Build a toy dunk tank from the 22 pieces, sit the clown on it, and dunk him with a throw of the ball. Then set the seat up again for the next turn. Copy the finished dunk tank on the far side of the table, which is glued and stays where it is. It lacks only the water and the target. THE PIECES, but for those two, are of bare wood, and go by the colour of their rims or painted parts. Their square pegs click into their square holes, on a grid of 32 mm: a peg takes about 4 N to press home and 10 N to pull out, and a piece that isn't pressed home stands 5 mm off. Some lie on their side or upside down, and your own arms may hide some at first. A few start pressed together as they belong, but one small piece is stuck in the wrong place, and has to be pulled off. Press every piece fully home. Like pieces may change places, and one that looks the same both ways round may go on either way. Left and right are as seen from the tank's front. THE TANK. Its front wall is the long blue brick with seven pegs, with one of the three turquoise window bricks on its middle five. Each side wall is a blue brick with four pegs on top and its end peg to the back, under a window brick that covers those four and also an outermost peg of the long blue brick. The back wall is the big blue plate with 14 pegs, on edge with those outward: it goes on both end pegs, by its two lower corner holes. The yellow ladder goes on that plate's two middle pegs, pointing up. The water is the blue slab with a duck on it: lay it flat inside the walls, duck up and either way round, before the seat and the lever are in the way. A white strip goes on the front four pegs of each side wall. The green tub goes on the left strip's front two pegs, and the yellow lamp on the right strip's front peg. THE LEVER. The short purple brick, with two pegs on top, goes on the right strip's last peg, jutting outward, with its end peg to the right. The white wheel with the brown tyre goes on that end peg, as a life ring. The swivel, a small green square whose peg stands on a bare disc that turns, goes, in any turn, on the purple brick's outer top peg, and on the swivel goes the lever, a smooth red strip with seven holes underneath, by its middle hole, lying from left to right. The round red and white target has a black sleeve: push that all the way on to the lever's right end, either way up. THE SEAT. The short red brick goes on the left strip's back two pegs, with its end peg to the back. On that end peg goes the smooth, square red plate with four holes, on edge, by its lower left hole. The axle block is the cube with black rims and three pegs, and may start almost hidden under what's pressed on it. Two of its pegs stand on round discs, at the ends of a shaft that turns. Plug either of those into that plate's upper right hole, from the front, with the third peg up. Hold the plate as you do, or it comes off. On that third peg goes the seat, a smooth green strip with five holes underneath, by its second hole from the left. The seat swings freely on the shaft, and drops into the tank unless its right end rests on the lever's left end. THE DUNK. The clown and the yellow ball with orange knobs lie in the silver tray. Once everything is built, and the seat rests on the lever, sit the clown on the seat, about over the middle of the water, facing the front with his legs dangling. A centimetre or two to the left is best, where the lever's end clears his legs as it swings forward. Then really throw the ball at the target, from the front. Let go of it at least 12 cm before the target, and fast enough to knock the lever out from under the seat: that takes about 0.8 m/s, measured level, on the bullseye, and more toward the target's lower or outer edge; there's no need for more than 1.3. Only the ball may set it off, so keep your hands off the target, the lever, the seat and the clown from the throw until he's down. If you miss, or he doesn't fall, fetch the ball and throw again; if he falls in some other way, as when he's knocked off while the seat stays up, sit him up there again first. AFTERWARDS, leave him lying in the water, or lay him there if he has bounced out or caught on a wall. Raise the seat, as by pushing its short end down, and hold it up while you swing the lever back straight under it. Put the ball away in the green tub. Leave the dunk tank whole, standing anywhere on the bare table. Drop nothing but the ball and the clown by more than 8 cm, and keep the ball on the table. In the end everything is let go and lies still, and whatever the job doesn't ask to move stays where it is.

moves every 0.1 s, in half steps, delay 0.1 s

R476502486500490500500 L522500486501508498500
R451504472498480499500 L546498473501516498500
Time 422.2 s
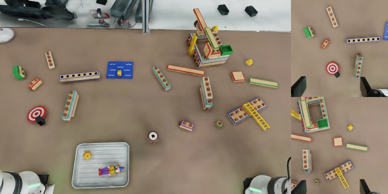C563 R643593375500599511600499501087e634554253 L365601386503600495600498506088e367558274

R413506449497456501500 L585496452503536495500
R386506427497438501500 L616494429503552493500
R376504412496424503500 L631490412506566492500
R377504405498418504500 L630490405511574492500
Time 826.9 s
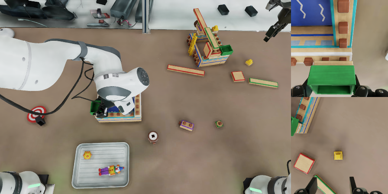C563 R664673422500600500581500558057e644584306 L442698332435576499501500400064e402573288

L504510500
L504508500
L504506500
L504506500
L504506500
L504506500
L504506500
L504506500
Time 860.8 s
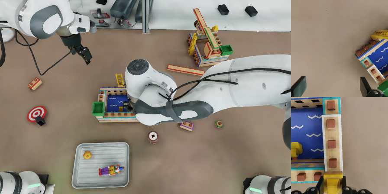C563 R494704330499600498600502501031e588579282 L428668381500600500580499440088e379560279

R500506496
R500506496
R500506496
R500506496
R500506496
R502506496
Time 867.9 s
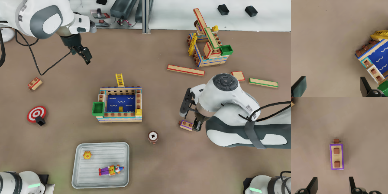C563 R561701316501600501538499593055e620555253 L428668381500600500580499440088e379560279

R489506510
R490504506
R493502505
R494500504
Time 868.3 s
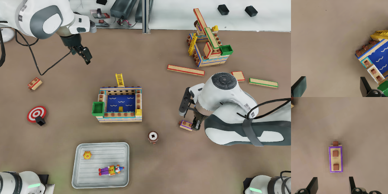C563 R561702317500600500537500593055e619555255 L428668381500600500580499440088e379560279

R494498504
R495498502
R495500502
R496500503
R496500503
R496500503
R496500503
R496500503
R496500503
R496500503
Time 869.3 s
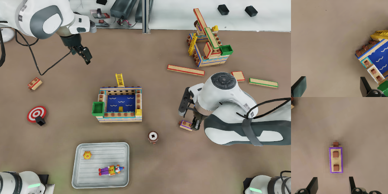C563 R560702318500600500537500593055e619555255 L428668381500600500580499440088e379560279

hold
hold
hold
hold
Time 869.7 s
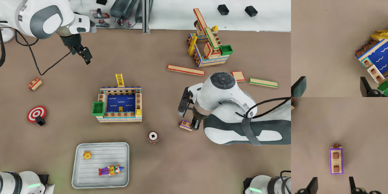C563 R560702318500600500537500593055e619555256 L428668381500600500580499440088e379560279

hold
R502520501
R502540501
R500560500
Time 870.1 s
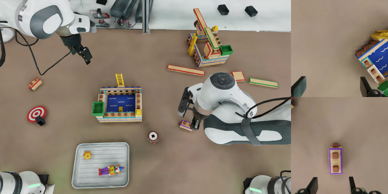C563 R560703318500600500536499593055e618556257 L428668381500600500580499440088e379560279

R499570497497504501500
R499568497
R501558498
R501544503
